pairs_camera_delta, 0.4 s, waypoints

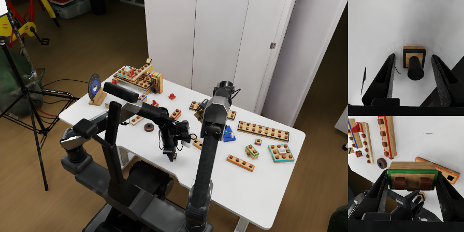R 136 -4 1294, -41 30 86, 67 74 5, 63. L -5 180 1282, 17 73 66, -16 69 -71, 57. Camera 1042, 0 -72 -69

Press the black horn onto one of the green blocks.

R: position x=+0 y=+0 z=+0 rotation rx=+0.0 ry=+0.0 rz=-0.1 grip=-41 | L: position x=+0 y=+6 z=+5 rotation rx=+0.0 ry=+0.2 rz=+0.3 grip=+1
